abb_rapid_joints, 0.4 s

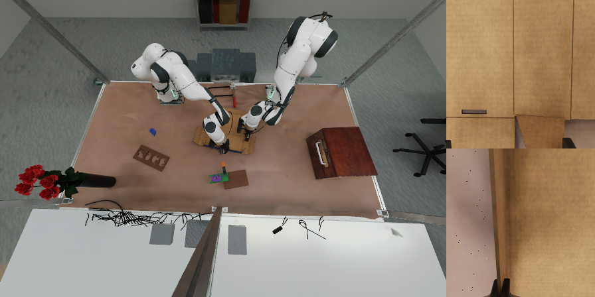R joints 55 52 -10 -83 33 149 125, 531 59 45, 8 32 -94, -98 20 -2, 4. L joints -27 20 -9 -136 11 157 54, 404 210 43, 2 -4 -100, -98 17 -2, 88. Camera 854 35 1063, -31 -2 -95, -2 100 -1
T_ROB_R: MoveAbsJ [55.1,51.6,-10.4,-83.2,33.1,149.2,124.6], vmax, fine, tool0;
T_ROB_R: g_MoveTo 3.9;
T_ROB_L: MoveAbsJ [-27.0,20.4,-9.0,-136.0,11.1,157.4,54.3], vmax, fine, tool0;
T_ROB_L: g_MoveTo 88.0;

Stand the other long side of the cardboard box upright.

T_ROB_R: MoveAbsJ [54.9,54.5,-9.6,-82.0,33.4,149.7,124.4], vmax, fine, tool0;
T_ROB_R: g_MoveTo 0.0;
T_ROB_L: MoveAbsJ [-26.4,20.3,-8.5,-134.9,12.0,159.1,55.1], vmax, fine, tool0;
T_ROB_L: g_MoveTo 88.3;
